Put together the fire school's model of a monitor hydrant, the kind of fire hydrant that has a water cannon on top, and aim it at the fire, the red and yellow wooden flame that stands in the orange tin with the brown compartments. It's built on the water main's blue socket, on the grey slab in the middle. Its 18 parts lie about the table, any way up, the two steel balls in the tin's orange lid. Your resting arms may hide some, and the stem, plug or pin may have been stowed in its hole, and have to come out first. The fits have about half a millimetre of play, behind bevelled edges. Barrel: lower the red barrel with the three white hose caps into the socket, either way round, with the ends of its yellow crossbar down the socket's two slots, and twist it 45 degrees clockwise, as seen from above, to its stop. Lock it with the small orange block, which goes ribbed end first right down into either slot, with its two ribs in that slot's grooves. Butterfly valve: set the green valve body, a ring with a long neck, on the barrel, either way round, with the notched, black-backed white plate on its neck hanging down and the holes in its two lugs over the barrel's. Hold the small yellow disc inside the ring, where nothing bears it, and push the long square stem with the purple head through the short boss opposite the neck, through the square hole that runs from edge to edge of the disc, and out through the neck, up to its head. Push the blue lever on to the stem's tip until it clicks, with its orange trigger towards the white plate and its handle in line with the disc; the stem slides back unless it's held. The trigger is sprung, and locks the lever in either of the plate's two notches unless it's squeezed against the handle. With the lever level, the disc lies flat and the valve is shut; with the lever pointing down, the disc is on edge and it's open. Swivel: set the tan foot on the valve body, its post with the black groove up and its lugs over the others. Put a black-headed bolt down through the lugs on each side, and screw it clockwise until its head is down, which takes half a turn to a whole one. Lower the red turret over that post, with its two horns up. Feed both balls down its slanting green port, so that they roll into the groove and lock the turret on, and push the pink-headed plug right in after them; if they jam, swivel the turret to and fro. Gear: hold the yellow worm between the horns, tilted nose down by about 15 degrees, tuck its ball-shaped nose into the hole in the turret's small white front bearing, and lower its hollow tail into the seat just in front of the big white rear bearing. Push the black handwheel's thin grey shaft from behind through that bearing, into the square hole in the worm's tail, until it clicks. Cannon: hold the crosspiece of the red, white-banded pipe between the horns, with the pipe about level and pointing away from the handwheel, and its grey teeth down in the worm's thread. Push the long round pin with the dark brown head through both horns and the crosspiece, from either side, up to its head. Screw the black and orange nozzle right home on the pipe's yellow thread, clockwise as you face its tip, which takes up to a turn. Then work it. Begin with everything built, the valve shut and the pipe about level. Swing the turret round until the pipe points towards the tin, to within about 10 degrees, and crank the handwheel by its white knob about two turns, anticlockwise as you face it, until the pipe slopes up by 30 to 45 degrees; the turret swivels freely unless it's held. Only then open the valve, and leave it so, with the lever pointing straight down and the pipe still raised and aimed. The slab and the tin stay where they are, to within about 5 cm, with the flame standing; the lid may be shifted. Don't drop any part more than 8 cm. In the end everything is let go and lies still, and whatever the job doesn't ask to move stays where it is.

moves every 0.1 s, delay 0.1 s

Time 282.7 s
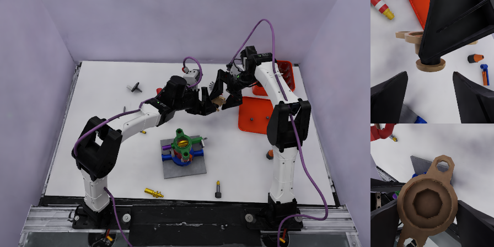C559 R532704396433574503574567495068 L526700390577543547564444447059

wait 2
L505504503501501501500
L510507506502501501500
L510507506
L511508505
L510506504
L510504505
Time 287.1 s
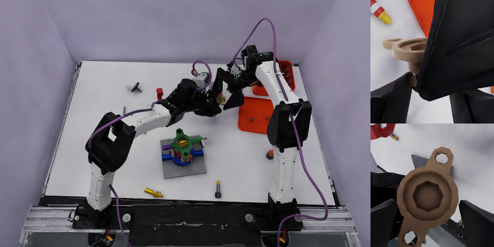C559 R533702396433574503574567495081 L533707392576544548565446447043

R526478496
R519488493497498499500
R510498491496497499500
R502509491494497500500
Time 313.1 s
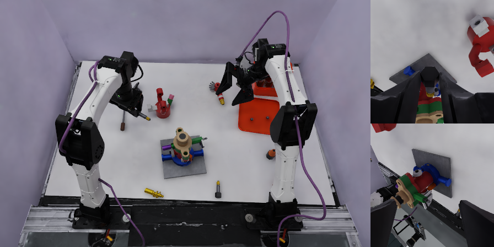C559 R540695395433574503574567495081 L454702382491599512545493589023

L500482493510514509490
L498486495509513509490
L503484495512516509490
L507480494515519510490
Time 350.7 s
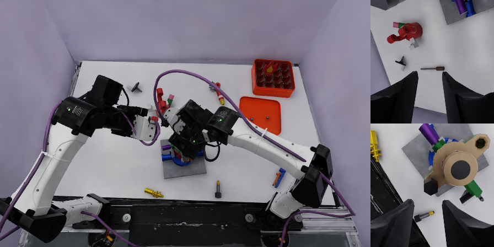C559 R504695342455587519544503590036 L465670351551579534485547413032

R498502504 L490476506503479478500
R499502502 L489476506503479477500
R500503501 L490476506503479477500
R500502500 L490475506504479477500
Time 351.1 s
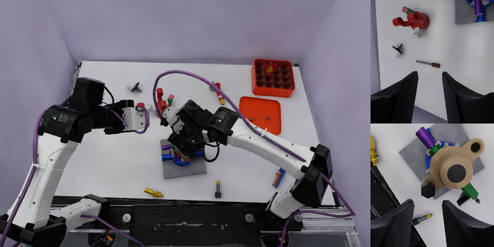C559 R503694343454586522544501590036 L459667353553570547514547413032

R500502499 L491474506504480476500
R501503499 L491474505505480476500
R501502499 L490473505505481476500
R501502499 L491473505506481476500
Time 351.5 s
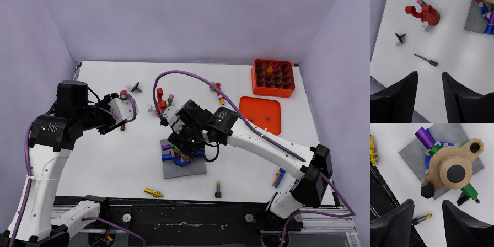C559 R503694343455586522544501590036 L454664354552562558538544419032

L491472505506482476500
L492472505506482475500
L492471505507482475500
L491473503507484477500
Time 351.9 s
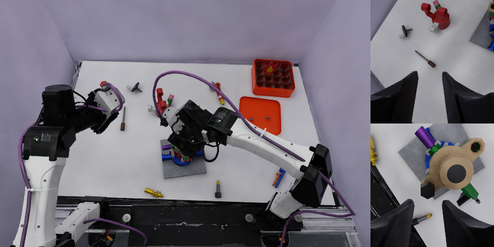C559 R503695343455587521544501590036 L447660356548550572565534432032

L491476501508485480500
L491474501508486479500
L492473502509485478500
L492470503510485476500
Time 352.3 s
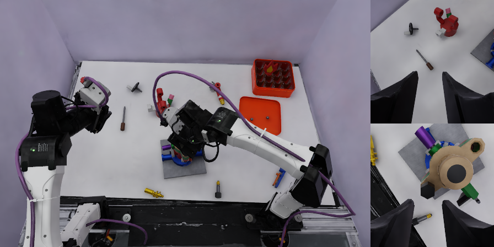C559 R503695343455587521544501590036 L443657357541541581582523447032

L492469503511485476500
L492467503511486475500
L492466503511487476500
L496469502511491481500
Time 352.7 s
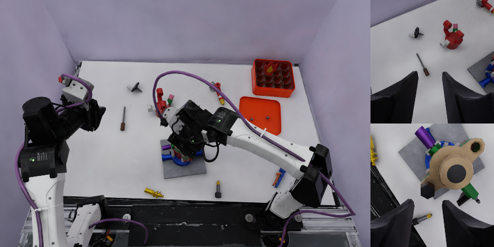C559 R503695343455587521544501590036 L438653357533529590593507464032

L498471501510495486500
L499475502509498490500
L498476502508498493500
L498477502508499494500
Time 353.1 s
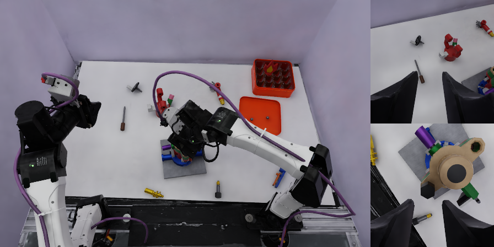C559 R503695343455587521544501590036 L436649358529522593596497471032

L499478502507500495500
L497477502507500495500
L499477501507500497500
L502477499508501498500
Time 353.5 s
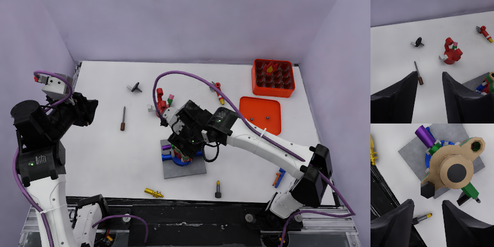C559 R503695343455587521544501590036 L433648359526520594596491475032

L505476498509502500500
L505475497509502500500
L505476497509502500500
L504476497509501501500
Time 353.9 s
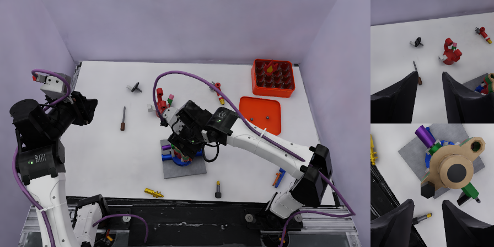C559 R503695343455587521544501590036 L433647359527520594596489475032

L503478497508501501500
L502484497506501501500
L502492499503501500500
hold
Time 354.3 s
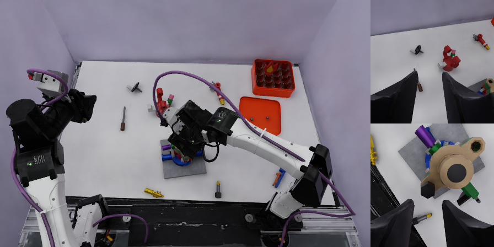C559 R503695343455587521544501590036 L434642359528514595596492473032

hold
L499503501
L499504501
L499503501
L499503501
L499503501
L499503501
L499503500
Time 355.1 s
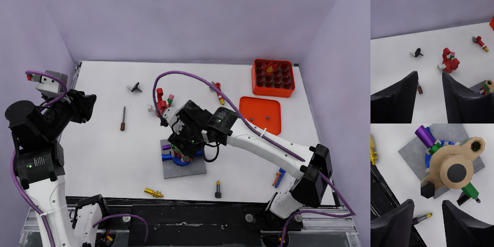C559 R503695343455587521544501590036 L434641358528512595596492472032

L500502500
L500502499
L500502499
hold
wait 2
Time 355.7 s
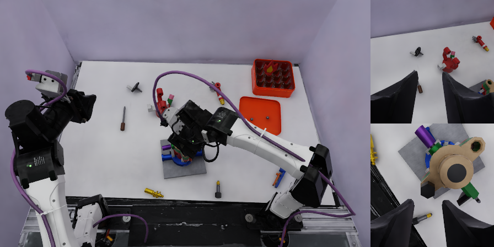C559 R503695343455587521544501590036 L434641359528513595596492473032

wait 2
R496505502501500501500
R492510504501500502500
R492510504
R492512504
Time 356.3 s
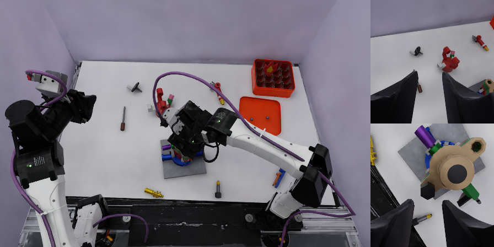C559 R503696343455587521544501590036 L434642358528513595596491473032

R492512503
R493513503
R494511502
R494510502
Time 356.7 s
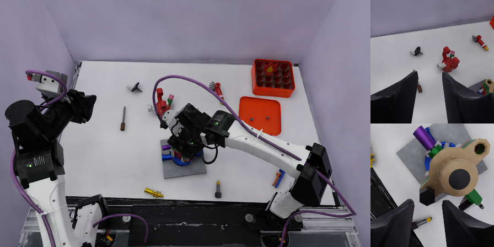C559 R502700343455587521544501590036 L434642358528513595596491473032

R495510502500500501500
R496511501
R496510501
R496508501
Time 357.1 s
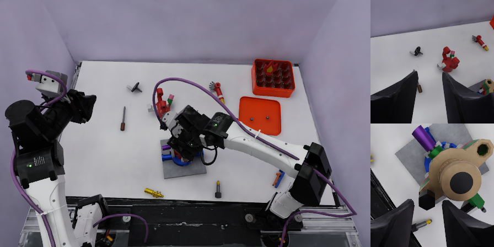C559 R502702343455587521544501590036 L434642358528513595596491473032

R496505501
R496503502
R496503501
R496503501
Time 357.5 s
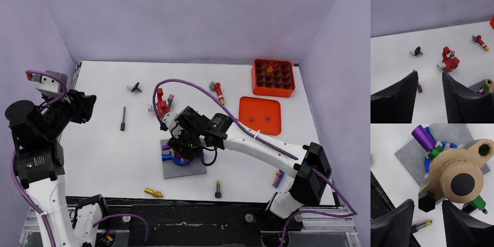C559 R502703343455587521544501590036 L434642358528513595596491473032

R497503501
R497503501
R498502500
hold
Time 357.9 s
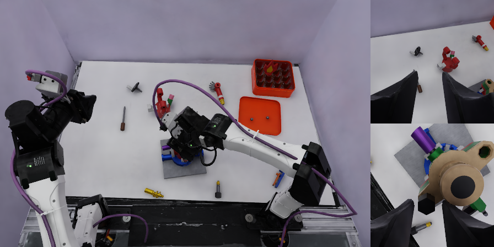C559 R502703344455587522544501590036 L434642358528513595596491473032

hold
R499500499500500499494
R499500500500500499494
R499499499500500499488
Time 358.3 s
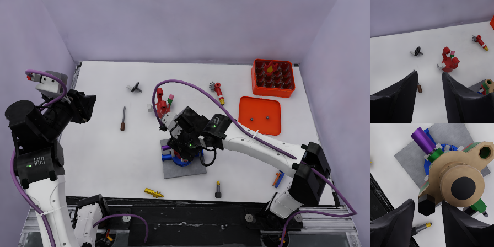C559 R501704344455587521544501590033 L434642358528513595596491473032

R500498500500500500488
R500497500500500500488
R500497500500500500488
R500497500500500500489
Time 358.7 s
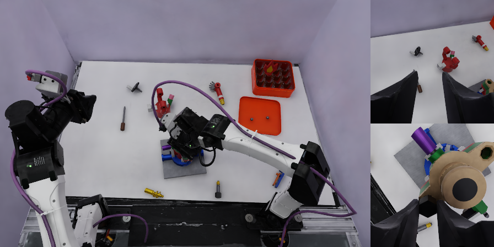C559 R501704344455587521544501590021 L434642358528513595596491473032

R500497500500500500494
R500497500500500500494
R500498501500508500494
R501498501500516500504
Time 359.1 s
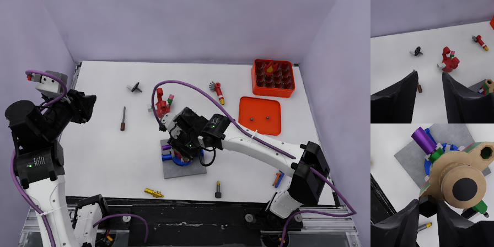C559 R501704344455587522545501589021 L434642358528513595596491473032

R501499501499524501500
R501499502499527501500
R502499503499530501500
R502499503499531501500
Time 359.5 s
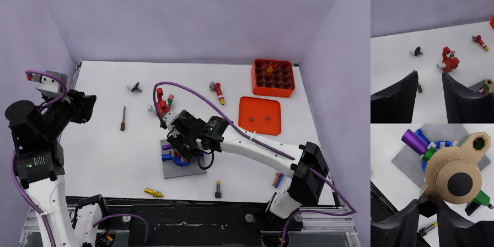C559 R502704344461587530561500579021 L434642358528513595596491473032

R503499502499531502500
R503499502499531502500
R504499502499531501500
R505499502499532501500
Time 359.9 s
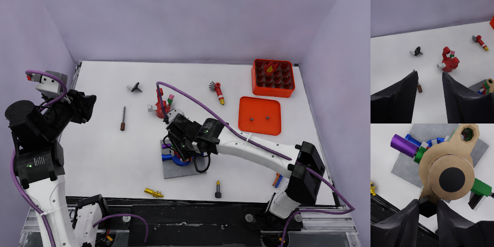C559 R501704344469587539580501560021 L434642358528513595596491473032

R507499502499532500500
R507499502500533501500
R508499502500534501500
R508499502500534501500
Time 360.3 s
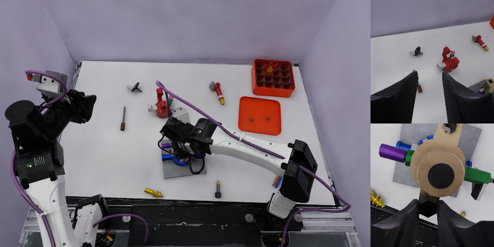C559 R502704344481587545593501538021 L434642358528513595596491473032

R508500501500534501500
R508500501500534500500
R509500501501534500500
R509500501501534500500
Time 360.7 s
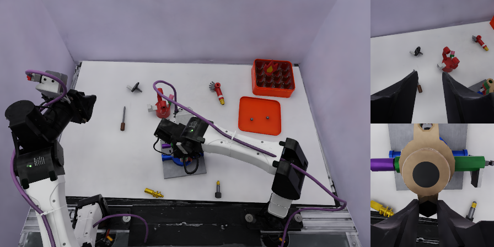C559 R502704344494588547599501510021 L434642358528513595596491473032

R510500501501535500500
R510500500501535500500
R510500500501534500500
R510500499502533500500
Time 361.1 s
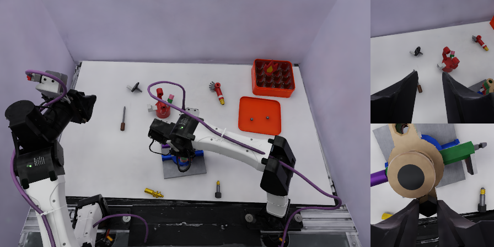C559 R502704343507588547599500485021 L434642358528513595596491473032

R510500499502533499500
R510500499502533499500
R510500499502533499500
R510500499502533500500
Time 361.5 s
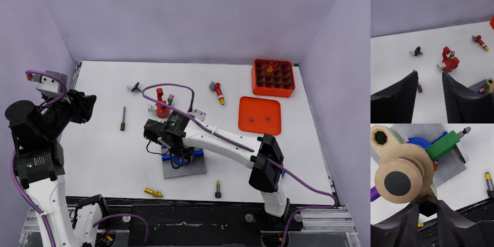C559 R503704343521588542589500455021 L434642358528513595596491473032

R510500499502526500500
R508500500502518500500
R507500500502511500500
R506500501501507500500
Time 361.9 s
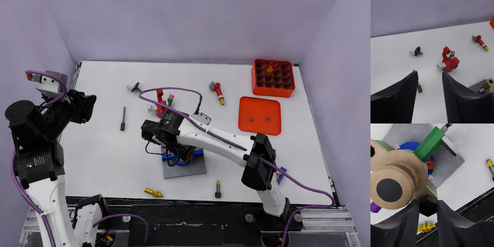C559 R503704343529588538578502437021 L434642358528513595596491473032

R505500501501505499500
R505500501501504499500
R505500501501503499500
R505500501
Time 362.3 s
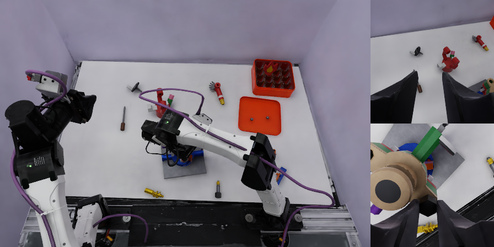C559 R503704343530588538575503434021 L434642358528513595596491473032

R504500501
R504500501
R504500501
R504500500
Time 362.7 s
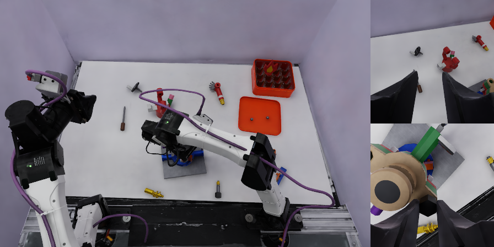C559 R504704343530588538575503433021 L434642358528513595596491473032

R503500500
R503500500
R503500500
R503500500
R503500500
R503500500
R503500500
R503501500
R503500500
R503500500
R502500500
R502501500
R502500500499499498514
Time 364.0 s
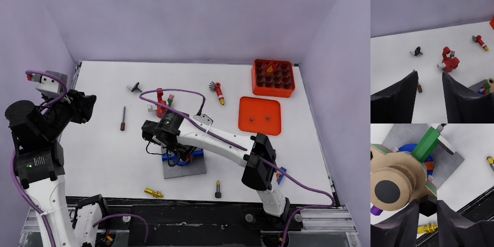C559 R504704343530588538575504433021 L434642358528513595596491473032

R502500500499499498511
R502501499499499498509
R501501498
hold
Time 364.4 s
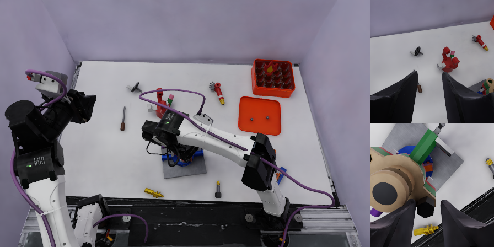C559 R504704343531587539575503434032 L434642358528513595596491473032

hold
R495494495500499505500
R491487493502499509500
R492482490502497511500
R493476489503497514500
R494474488499490513500
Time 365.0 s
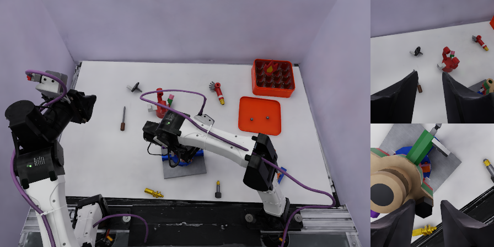C559 R505704342530587539575504434032 L434642358528513595596491473032

R497474487495483511500
R498477486491477508500
R500482486489473505500
R497485490489472506500
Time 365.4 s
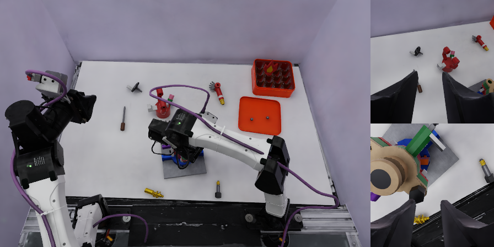C559 R507698339521589540583505444032 L434642358528513595596491473032

R495488493490471506500
R491488495491471508500
R488487496492470510500
R487487498494470511500
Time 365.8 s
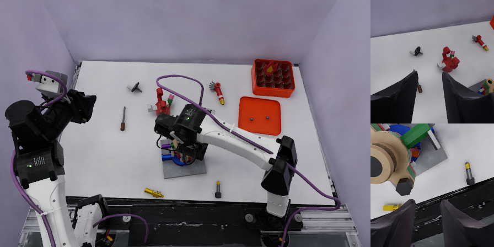C559 R510696337516593533594496466032 L434642358528513595596491473032

R486487499495471512500
R484488499497473512500
R482488500498476512500
R481489500499478513500
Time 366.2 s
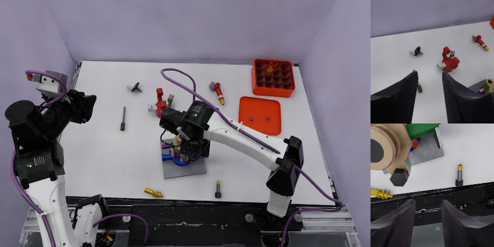C559 R512695337508596528599495490032 L434642358528513595596491473032

R481489501499479513500
R482488502500479513500
R481486503500478514500
R481487503501477514500
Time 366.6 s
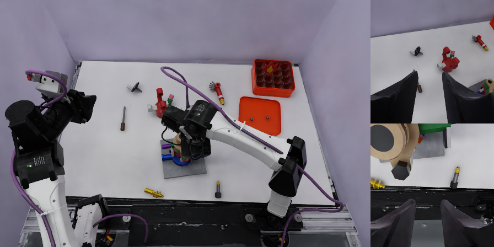C559 R512695336503597526600495506032 L434642358528513595596491473032

R482487504501477514500
R482487504502476515500
R481487504503476515500
R480487505503476515500
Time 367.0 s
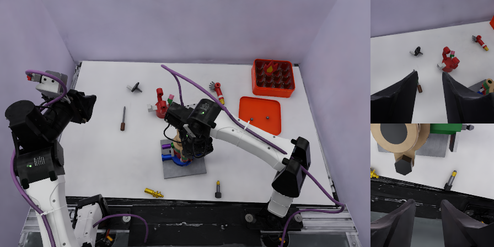C559 R512695337495597522596498527032 L434642358528513595596491473032

R478486505504477516500
R478486506504477516500
R479487506505477516500
R478486506506477516500
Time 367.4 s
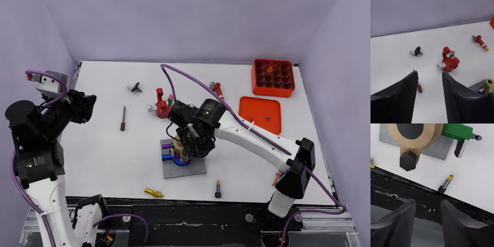C559 R513695337489597520590501544032 L434642358528513595596491473032

R477486507506476516500
R476486507507476517500
R476486508507476517500
R476487508508475517500
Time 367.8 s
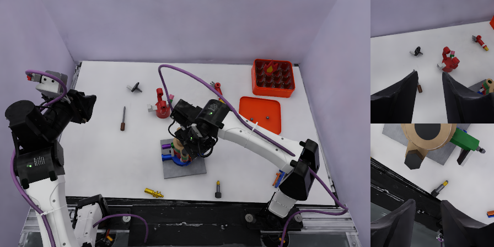C559 R512695338482597518578503562032 L434642358528513595596491473032

R474485509509474518500
R473486509510473519500
R472486510511473519500
R470486511513472520500
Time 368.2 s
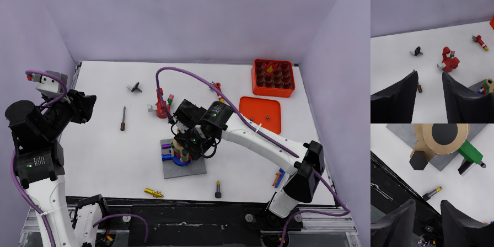C559 R512696338475596516563504577032 L434642358528513595596491473032

R467486512514471520500
R469487511512476519500
R471488509510481518500
R473489508508485517500
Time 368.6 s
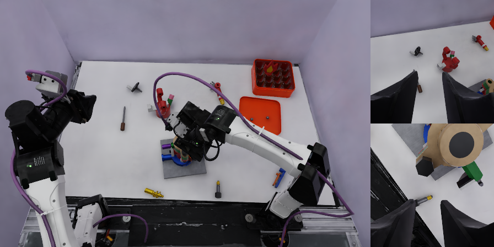C559 R511698339468594515546502589032 L434642358528513595596491473032

R475489506507487516500
R475489506507489515500
R476486506506492515500
R476483506505494515500
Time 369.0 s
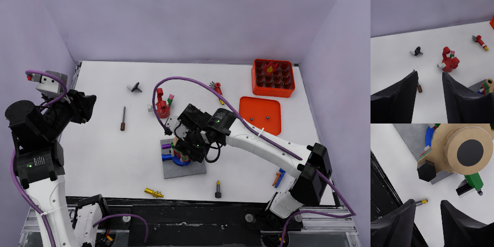C559 R510701340465593513536500593032 L434642358528513595596491473032

R476481505505495515500
R476481505504496515500
R476481505504496515500
R477481504504496515500
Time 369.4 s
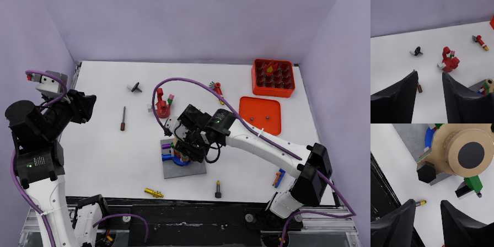C559 R510701340464592514534500594032 L434642358528513595596491473032

R478482505504497514500
R482486505503498511500
R486493505502499507500
R491498505501499504500
